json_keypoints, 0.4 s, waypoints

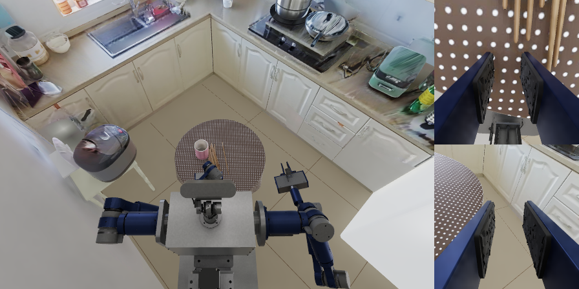R 383 -392 171, 92 2 -39, 13 -96 25, 24. L 318 37 18, 0 0 -100, 6 -100 0, 23. Camera -181 -37 1381, 50 2 -86, 0 -100 -2
{"right": {"points": [272.4, -394.4, 217.9, 379.9, -370.7, 165.2, 385.5, -413.1, 176.1]}, "left": {"points": [317.6, 36.8, 137.8, 319.2, 15.8, 17.8, 316.4, 58.8, 17.9]}}

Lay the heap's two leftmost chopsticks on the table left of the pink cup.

{"left": {"points": [371.8, 39.2, 133.9, 373.3, 17.9, 13.9, 370.6, 61.3, 14.0]}}
